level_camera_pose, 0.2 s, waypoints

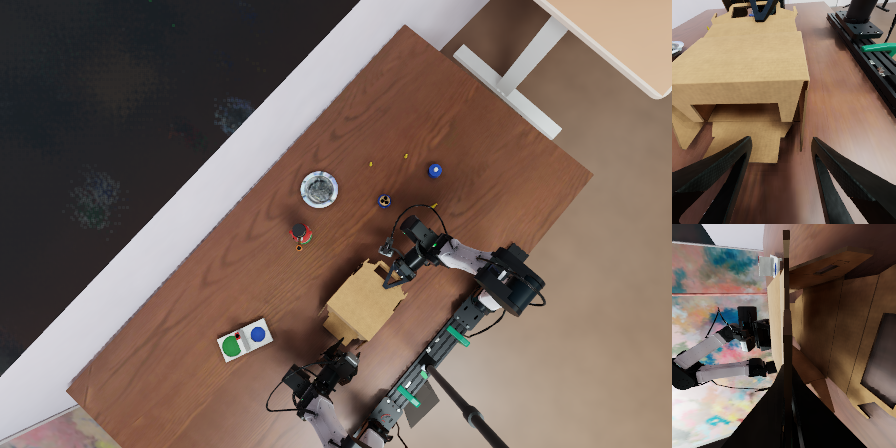R 138 1252 -7, -71 28 -64, 20 96 19, 3. L 28 1289 -195, 55 53 65, 75 4 -67, 60. Camera 1345, -1 99 13, 100 1 0
R534813248429528436520596519003 L507822201555553565575504433060

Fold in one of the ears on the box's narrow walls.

R534813248429528436520596519000 L508827203557551564575500434060
